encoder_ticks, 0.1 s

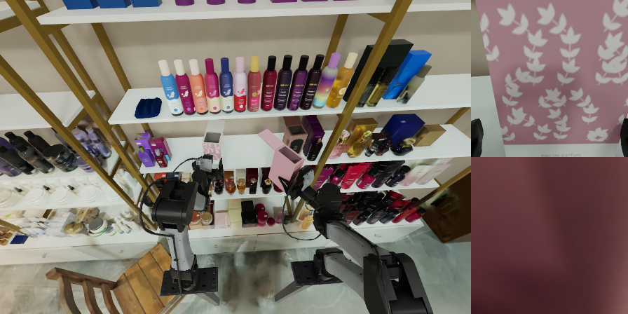R joints 1 58 14 43 -34 0, 311 -150 111, 82 57 -1, 57 -82 0, 52. L joints -10 110 37 72 1 0, 475 168 49, 98 -18 -1, -18 -98 0, 97. Camera -124 72 735, 66 -3 -75, -6 -100 -2
2059,2708,2209,2540,1664,2047,52,1940,3296,2471,2863,2061,2046,97

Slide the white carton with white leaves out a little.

2059,2708,2209,2540,1664,2047,38,1935,3321,2524,2833,2062,2048,98
